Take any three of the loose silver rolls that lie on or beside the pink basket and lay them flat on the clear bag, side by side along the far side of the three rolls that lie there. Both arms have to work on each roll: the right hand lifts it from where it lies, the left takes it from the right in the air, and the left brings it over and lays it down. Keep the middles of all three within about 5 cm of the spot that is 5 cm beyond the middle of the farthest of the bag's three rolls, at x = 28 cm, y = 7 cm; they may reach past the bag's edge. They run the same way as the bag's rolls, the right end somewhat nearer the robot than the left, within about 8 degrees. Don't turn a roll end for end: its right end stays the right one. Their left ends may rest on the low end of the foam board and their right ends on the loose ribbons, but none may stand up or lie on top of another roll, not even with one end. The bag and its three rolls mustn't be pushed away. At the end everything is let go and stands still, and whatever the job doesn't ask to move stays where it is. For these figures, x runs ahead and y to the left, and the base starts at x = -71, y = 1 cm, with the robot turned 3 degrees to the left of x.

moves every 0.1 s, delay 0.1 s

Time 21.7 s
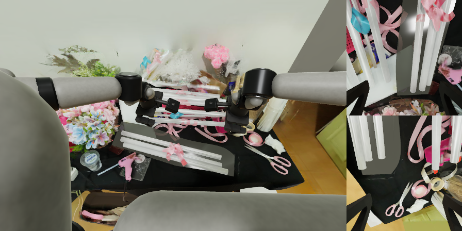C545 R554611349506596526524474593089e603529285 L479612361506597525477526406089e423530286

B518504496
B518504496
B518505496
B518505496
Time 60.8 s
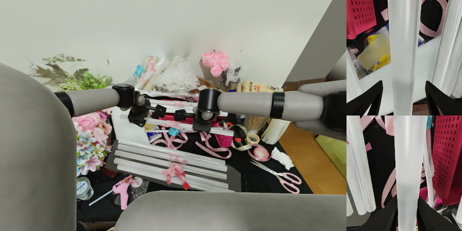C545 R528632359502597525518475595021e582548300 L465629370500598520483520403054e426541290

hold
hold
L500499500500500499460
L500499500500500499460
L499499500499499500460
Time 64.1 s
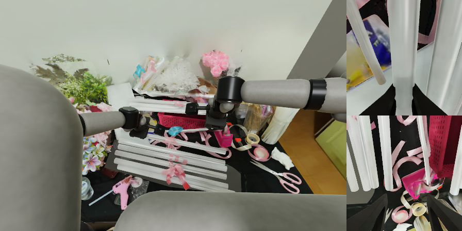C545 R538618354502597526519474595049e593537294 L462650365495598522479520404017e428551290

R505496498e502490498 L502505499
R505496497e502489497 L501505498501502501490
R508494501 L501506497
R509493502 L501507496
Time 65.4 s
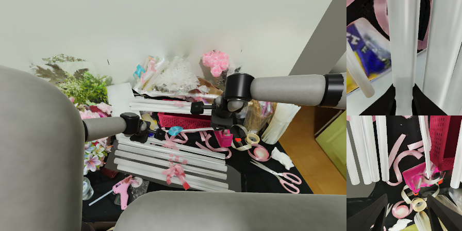C545 R542616352502597525518475595049e596532292 L462655364495597522477521405017e429554290

hold
hold
hold
hold
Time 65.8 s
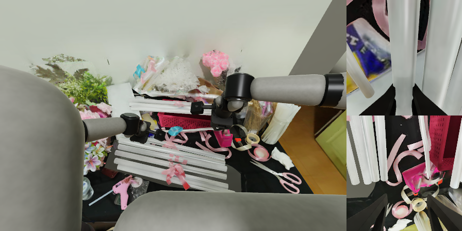C545 R542616352502597525518475595049e596532292 L462655364495597523477521405017e429554290

hold
L501499500499500500514
L501499500500500500514
L501498500500500500512
hold
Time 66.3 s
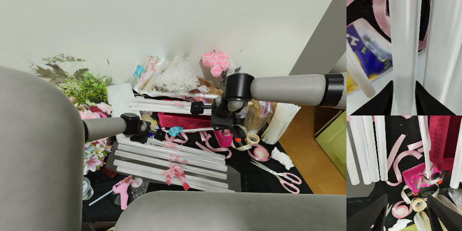C545 R542616352502597525518475595049e596532292 L462655364495597523477521405028e429554290

hold
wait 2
L500494500
L501489500
L503476497
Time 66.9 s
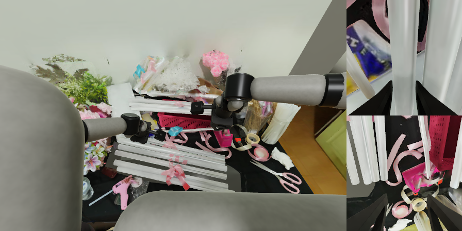C545 R542616352502597525518475595049e596532292 L463655363495597522476521405029e428553290

L499463496
L497453495
L496449494
L497448492
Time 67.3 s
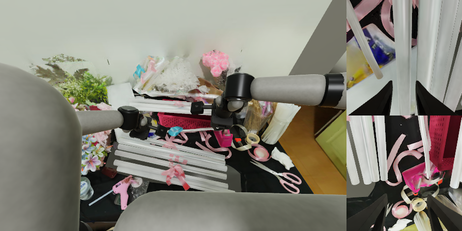C545 R542616352502597525518475595049e596532292 L465642360496597522475520405029e425545288

L497448493
L497456494
L497465496
L497481498
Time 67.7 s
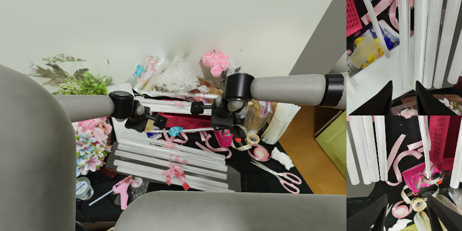C545 R542616352502597525518475595049e596532292 L465624356496597522475521405029e421533283

L497492500
L498497500
L499498500
L499498500
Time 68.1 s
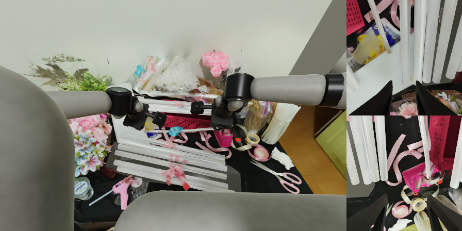C545 R542616352502597525518475595049e596532292 L465621356495597523475521405029e420531282

L499497501
L499497500
L499498501
L500498501
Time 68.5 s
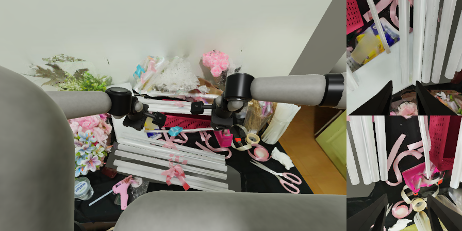C545 R542616352502597525518475595049e596532292 L465621356495597522476521405029e420531282

hold
hold
hold
hold
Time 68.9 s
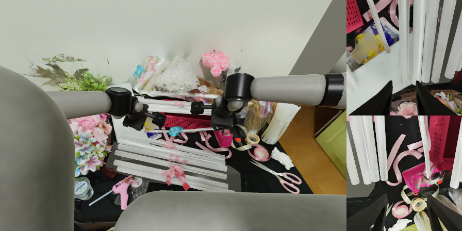C545 R542616352502597525518475595049e596532292 L465621356495597522476521405029e420531282

hold
hold
hold
hold
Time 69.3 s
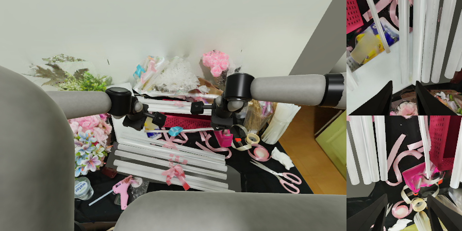C545 R542616352502597525518475595049e596532292 L465621356495597522476521405029e420531282

done
